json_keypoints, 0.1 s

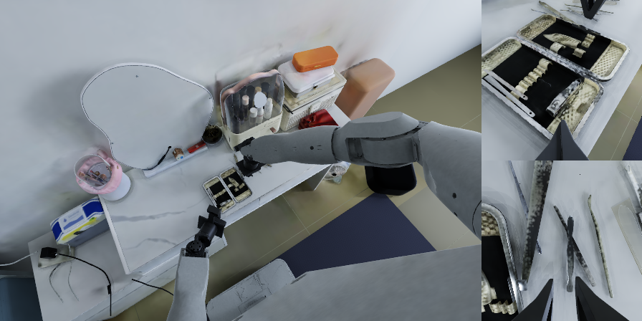R 534 -216 21, 3 0 -100, 4 -100 0, 19. L 442 -26 23, 54 -68 -49, -78 -62 0, 0. Base. Head -28 62. Camera 181 27 966, 40 -22 -89, -49 -87 0
{"right": {"points": [530.6, -216.0, 141.1, 533.3, -196.6, 21.2, 534.8, -235.3, 21.2]}, "left": {"points": [377.3, 56.3, 81.9, 434.2, -32.1, 23.2, 449.9, -19.7, 23.1]}, "base": [0.0, 0.0, 0.000], "head": [-0.489, 1.083]}

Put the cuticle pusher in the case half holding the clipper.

{"right": {"points": [533.5, -215.4, 138.1, 536.8, -195.7, 18.2, 538.3, -234.6, 18.1]}, "left": {"points": [377.1, 56.2, 81.8, 434.1, -32.2, 23.2, 449.8, -19.8, 23.2]}, "base": [0.0, 0.0, 0.001]}
